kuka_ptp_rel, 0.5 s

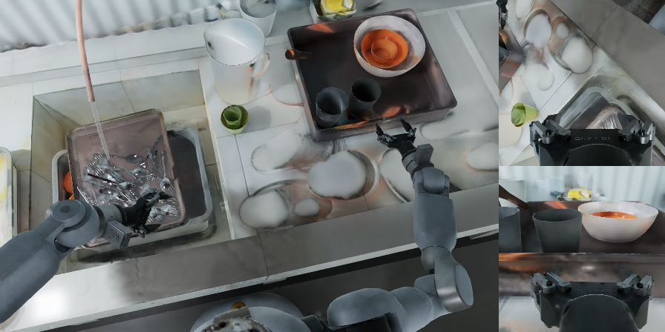R joints -63 38 31 54 45 0 -25, 570 -691 84, 94 -8 -34, -9 -100 0, 91. L joints 117 25 -68 -120 -19 -6 40, 408 119 248, 19 -54 -82, -62 58 -53, 90. Camera 75 -30 1253, 37 -10 -92, -27 -96 0

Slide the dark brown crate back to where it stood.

R: PTP_REL {A1 -4.07, A2 -1.16, A3 2.30, A4 3.83, A5 1.50, A6 -0.94, A7 1.05}
R: GRIP(90.1)
